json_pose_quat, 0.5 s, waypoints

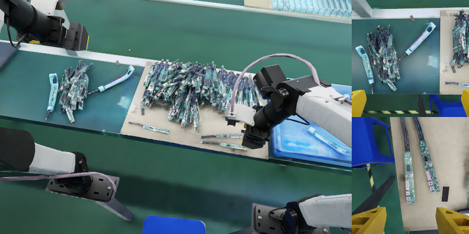R 217 -158 107, 2 25 -97, 100 -9 -1, 48. L 275 363 329, 51 3 -86, 1 -100 -3, 94. Camera -122 -5 718, 50 10 -86, 18 -98 0
{"right": {"position": [0.217, -0.158, 0.107], "rotation": [0.086, -0.732, -0.670, -0.089], "gripper": 0.048}, "left": {"position": [0.275, 0.363, 0.329], "rotation": [0.016, -0.965, -0.003, -0.263], "gripper": 0.094}}

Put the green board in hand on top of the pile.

{"right": {"position": [0.215, -0.153, 0.060], "rotation": [0.093, -0.697, -0.706, -0.082], "gripper": 0.047}}
